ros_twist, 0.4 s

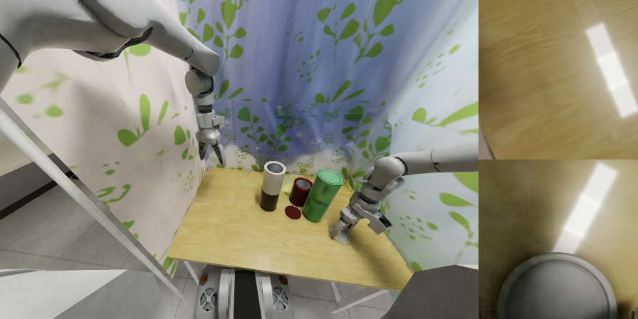R 222 -468 29, 0 0 -100, -35 94 0, 96. L 417 149 305, 0 0 -100, -50 -87 0, 119. Base. Camera -114 26 696, 81 -1 -58, -1 -100 0

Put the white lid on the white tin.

right_twist: {linear: {x: -0.003, y: -0.003, z: -0.030}, angular: {x: 0.00, y: -0.01, z: 0.00}}
right_gripper: {position: 0.098}
left_twist: {linear: {x: 0.000, y: 0.000, z: 0.000}, angular: {x: 0.00, y: 0.00, z: 0.00}}
left_gripper: {position: 0.119}
cmd_vel: {linear: {x: 0.000, y: 0.000}, angular: {z: 0.000}}
